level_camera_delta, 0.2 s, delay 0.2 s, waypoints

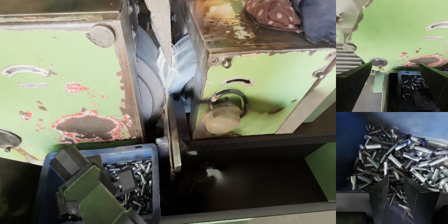R -191 558 137, -25 94 23, 91 14 40, 25. L -363 229 146, -5 63 78, 100 -1 7, 86. Camera 640, 0 80 61, 100 0 0

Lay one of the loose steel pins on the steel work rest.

R500510500500501500499 L500499500500500500500
